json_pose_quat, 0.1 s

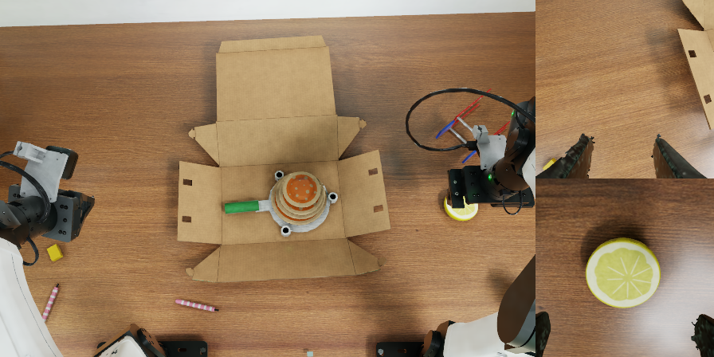R 282 -343 79, 6 1 -100, 0 -100 -1, 88. L 245 342 201, 53 -16 -84, -24 -97 4, 40. Camera 17 12 867, 36 3 -93, 0 -100 -3
{"right": {"position": [0.282, -0.343, 0.079], "rotation": [0.003, -1.000, -0.001, -0.031], "gripper": 0.088}, "left": {"position": [0.245, 0.342, 0.201], "rotation": [0.052, 0.951, -0.112, 0.282], "gripper": 0.040}}

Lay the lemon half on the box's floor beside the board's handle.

{"right": {"rotation": [0.003, -1.000, -0.002, -0.031], "gripper": 0.086}, "left": {"position": [0.246, 0.342, 0.207], "rotation": [0.046, 0.949, -0.115, 0.290]}}
